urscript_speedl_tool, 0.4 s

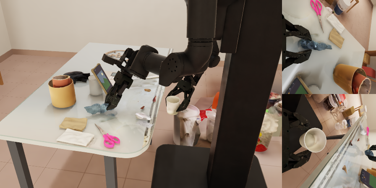R 161 782 1214, -54 66 -52, -69 0 72, 63. L -146 653 1031, -50 81 -31, -34 14 93, 34. Camera 678, 0 49 87, 100 0 0

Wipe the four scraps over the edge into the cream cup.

speedl(in_tool([0.066, -0.042, 0.074, -0.02, 0.00, 0.01]), a=5) # right
rq_move(110) # right
speedl(in_tool([0.000, 0.001, -0.004, 0.00, 0.00, 0.00]), a=5) # left
rq_move(255) # left
